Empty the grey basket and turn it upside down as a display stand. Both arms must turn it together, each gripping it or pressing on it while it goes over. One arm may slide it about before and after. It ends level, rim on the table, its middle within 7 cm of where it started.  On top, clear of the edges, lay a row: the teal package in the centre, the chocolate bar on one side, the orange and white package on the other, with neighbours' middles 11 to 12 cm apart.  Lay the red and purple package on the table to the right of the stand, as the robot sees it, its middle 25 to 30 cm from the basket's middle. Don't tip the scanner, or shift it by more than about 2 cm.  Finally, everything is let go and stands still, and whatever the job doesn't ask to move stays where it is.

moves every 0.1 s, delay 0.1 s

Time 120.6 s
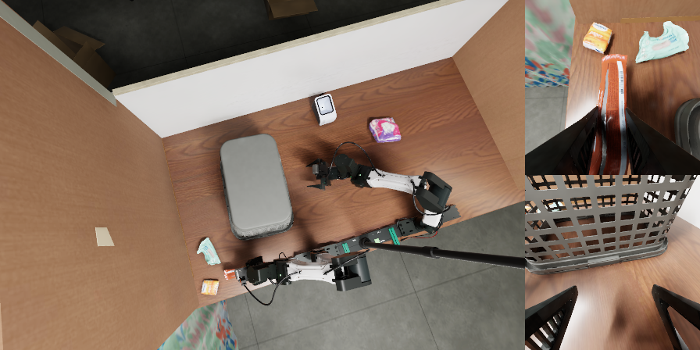C577 R556777315416554500499499600092 L482780210438577484476501597034

R570484568517501483500 L500404518498491507500
R568478569518499483500 L508402521499491508500
R567471572519498484500 L512399523499491510500
R569467572519497484500 L517400527500493512500
R573468570519496483500 L520403529501494513500
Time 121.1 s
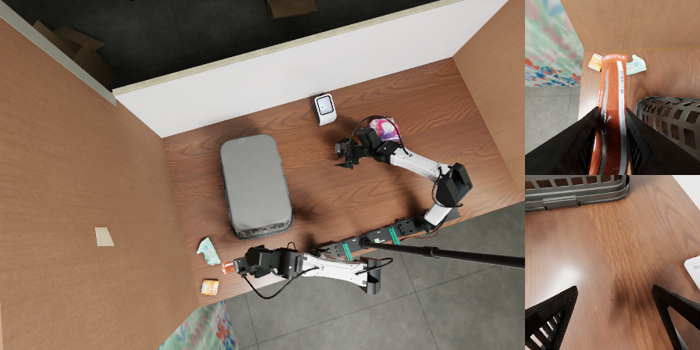C577 R591777341439579509503491600092 L486744223439577480474504596034

R576470566517494482500 L520417534503496512500
R579474564515493481500 L517428537505497512500
R583481561513492481500 L513449542506499508500
R586492558510492480500 L511463544506499506500
R590499552507490480500 L510478546505498504500
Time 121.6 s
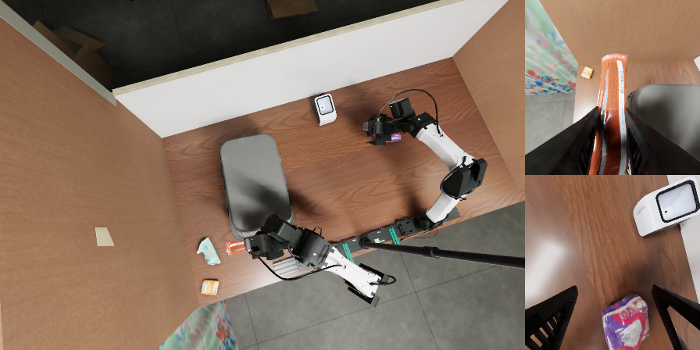C577 R627766364461590519498479598092 L494715243431571487480498598034

R591500550506489480500 L509487547504497503500
R590502545505488481500 L508500547501496502500
R588505542505487482500 L507509546499495501500
R574513534502486485500 L505514535497494501500
R561520527500486488500 L503514526497493502500
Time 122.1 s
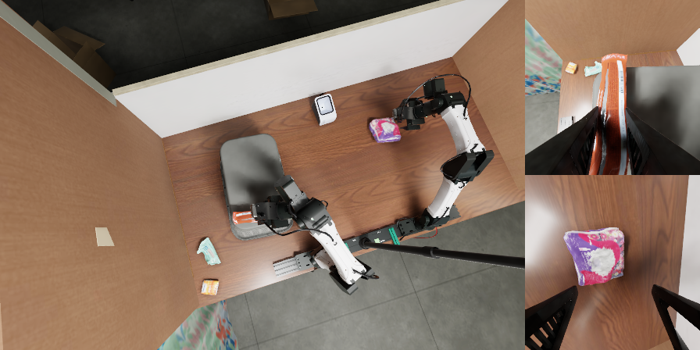C577 R665764381482596520486478596092 L499716266433573490485500599034

R543530520497486492500 L501505510499493503500
R531536516496486494500 L499496500500495504500
R519545511493487497500 L498491494501496504500
R511551507491487499500 L498491494500498504500
R503550503491489501500 L499492494500498503500
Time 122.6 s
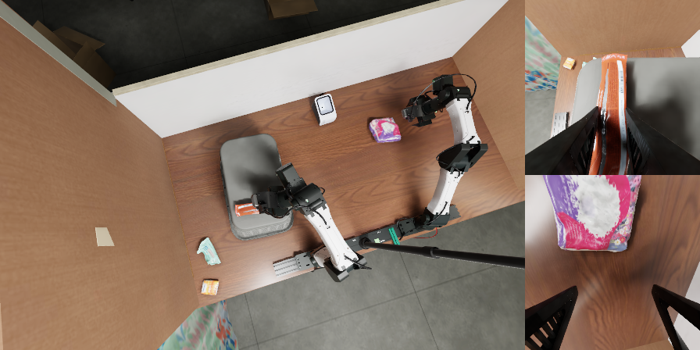C577 R680774388488598514472484594092 L499720272434573485480502598034

R497546500491490502500 L499493494499498503500
R496528500495493503500 L499494495
R496515503498496503500 L500495497
R497506503500498503500 L500497498
R496506503500499503500 L501498499
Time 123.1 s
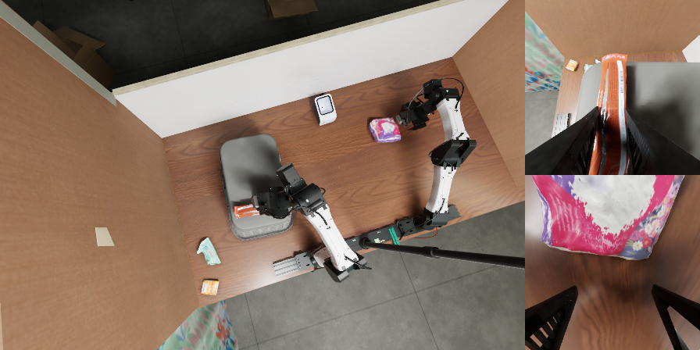C577 R681788387488599502462494592092 L499719271432571483478502598034

R496508502499499503500
R496508501499499503500
R497507501
R498505500
R500503500
